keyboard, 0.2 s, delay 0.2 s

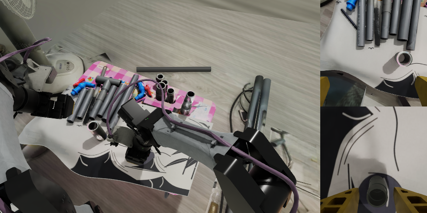R -84 650 257, -34 94 6, 21 1 98, 38. L -309 477 326, 5 89 46, 99 1 -14, 94. Camera 701, 0 83 56, 100 0 0

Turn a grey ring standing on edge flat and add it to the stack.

R> d9 r17 w5 i1 l1 z31
